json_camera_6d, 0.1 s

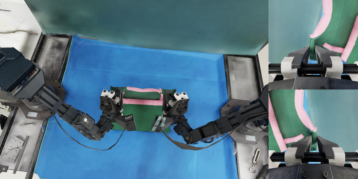R 131 15 748, -32 -73 60, 22 -67 -71, 11. L -58 8 752, 37 -71 60, 16 68 71, 11. Camera 852, 2 -40 -92
{"right": {"position": [0.131, 0.015, 0.748], "rotation": [-0.922, 0.093, -0.376, 0.220, -0.673, -0.706], "gripper": 0.011}, "left": {"position": [-0.058, 0.008, 0.752], "rotation": [0.917, 0.168, -0.361, 0.155, 0.684, 0.712], "gripper": 0.011}}

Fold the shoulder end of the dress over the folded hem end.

{"right": {"position": [0.128, 0.050, 0.741], "rotation": [-0.913, 0.166, -0.374, 0.219, -0.572, -0.790], "gripper": 0.000}, "left": {"position": [-0.059, 0.038, 0.744], "rotation": [0.906, 0.228, -0.355, 0.163, 0.586, 0.793], "gripper": 0.000}}
